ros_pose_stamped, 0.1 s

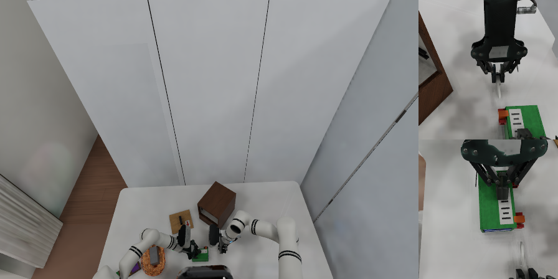R 320 -71 44, 1 24 -97, 100 -2 0, 9. L 299 44 61, -1 -62 -78, -100 2 0, 0. Camera -48 -35 1271, 69 -1 -72, -4 -100 -3
right_pose: {position: {x: 0.3205, y: -0.0706, z: 0.0445}, orientation: {x: -0.708, y: -0.696, z: -0.088, w: 0.084}}
right_gripper: {position: 0.0090}
left_pose: {position: {x: 0.2986, y: 0.0439, z: 0.0611}, orientation: {x: 0.663, y: -0.673, z: 0.231, w: 0.234}}
left_gripper: {position: 0.0000}

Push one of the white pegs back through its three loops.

right_pose: {position: {x: 0.3196, y: -0.0596, z: 0.0463}, orientation: {x: -0.706, y: -0.698, z: -0.087, w: 0.083}}
right_gripper: {position: 0.0000}
left_pose: {position: {x: 0.2977, y: 0.0461, z: 0.0581}, orientation: {x: 0.664, y: -0.674, z: 0.227, w: 0.232}}
